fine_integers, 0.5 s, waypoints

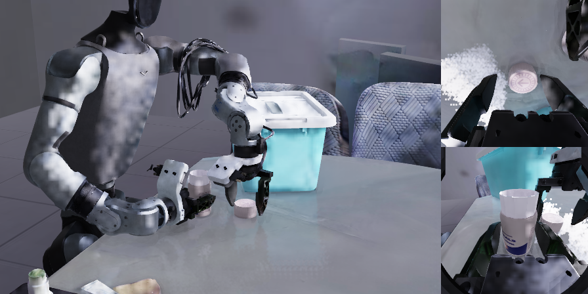R 191 -22 37, 21 98 -7, 98 -21 -3, 51. L 281 1 22, 0 0 -100, -94 35 0, 69. Camera 612 -935 451, -36 88 -30, 92 38 0
19107,-2182,3681,-14337,-11228,-13036,5069,28083,67,2194,-17912,25794,-74,6858

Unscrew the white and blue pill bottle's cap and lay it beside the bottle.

18517,-4306,5274,-14776,-11768,-12675,8164,28134,-1,10292,-17907,25865,27,6962
